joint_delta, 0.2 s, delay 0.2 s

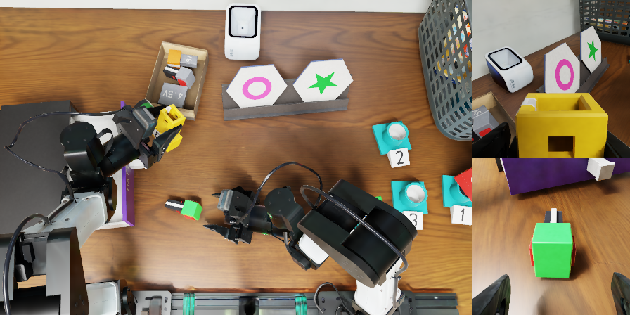R joints 45 115 19 73 -29 -11, 199 68 43, 22 91 -35, 97 -23 0, 66. L joints 7 87 27 44 54 16, 356 157 173, 65 -74 -17, -76 -65 -6, 51. Camera 26 34 900, 33 -2 -94, 0 -100 2

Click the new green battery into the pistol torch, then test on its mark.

R529493507481537512501 L500500500500500500460
